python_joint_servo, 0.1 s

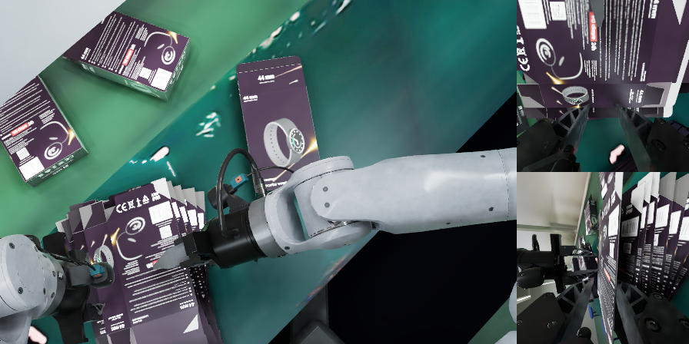R joints -87 -44 42 -113 120 12 -17, 331 23 86, 42 78 -47, -22 -42 -88, 26. L joints 23 -48 1 -89 -1 16 -69, 381 121 53, -10 -18 -98, -88 48 0, 40. Camera 171 9 983, 18 -18 -97, -70 -71 0
right.servo_j([-1.512, -0.764, 0.736, -1.965, 2.100, 0.205, -0.289])
right.gripper.move(0.026)
left.servo_j([0.401, -0.829, 0.021, -1.561, -0.020, 0.274, -1.196])
left.gripper.move(0.040)

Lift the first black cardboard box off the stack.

right.servo_j([-1.511, -0.788, 0.733, -1.938, 2.086, 0.212, -0.244])
right.gripper.move(0.024)
left.servo_j([0.399, -0.829, 0.023, -1.561, -0.022, 0.273, -1.195])
